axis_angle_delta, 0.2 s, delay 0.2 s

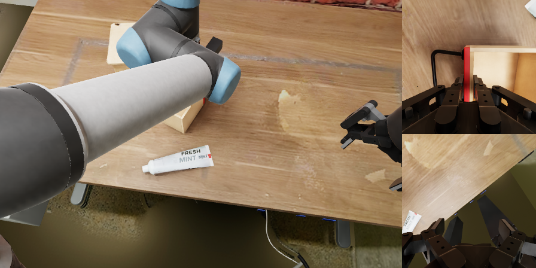R 331 -245 301, -2 1 -100, -65 -76 1, 85. L 594 110 79, 0 0 -100, -93 36 0, 12. Camera 143 -2 745, 41 7 -91, 15 -99 -1

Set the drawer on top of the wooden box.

right position: 0.0 0.0 0.0
left position: 0.0 0.0 2.2; rotation: 0.08 0.08 0.99 1.4; gripper: 0.0
